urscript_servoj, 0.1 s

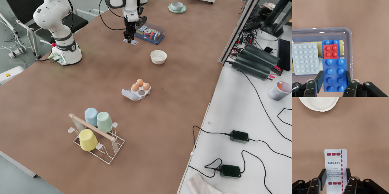R joints 14 -6 22 -149 3 143 34, 350 -273 131, 2 -1 -100, 0 -100 1, 43. L joints -12 20 -56 -129 23 137 11, 208 39 115, -3 1 -100, -100 6 3, 46. Camera 884 -1138 848, -24 54 -81, 89 46 4
servoj([0.2407, -0.1127, 0.3836, -2.5990, 0.0492, 2.4974, 0.5932]) # right
rq_move(131) # right
servoj([-0.2019, 0.3525, -0.9694, -2.2513, 0.4082, 2.3934, 0.1922]) # left
rq_move(120) # left

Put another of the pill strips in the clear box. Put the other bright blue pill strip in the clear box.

servoj([0.2499, -0.0374, 0.4042, -2.5321, 0.0418, 2.4940, 0.6357]) # right
rq_move(246) # right
servoj([-0.3529, 0.4763, -0.8400, -2.1462, 0.5429, 2.3974, 0.0698]) # left
rq_move(237) # left
